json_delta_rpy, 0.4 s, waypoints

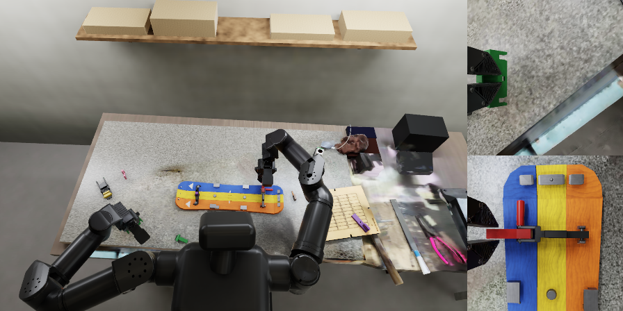R 513 -160 57, -1 0 -100, 1 100 0, 16. L 248 446 64, 16 17 -97, -75 66 -1, 10. Camera -151 -37 1344, 53 2 -85, 5 -100 0

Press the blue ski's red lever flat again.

{"right": {"position": {"x": 2.7, "y": 0.9, "z": 12.7}, "rotation": {"roll": 0.2, "pitch": -0.6, "yaw": -0.1}, "grip": 0.28}, "left": {"position": {"x": 0.0, "y": -0.2, "z": -0.1}, "grip": 0.00}}
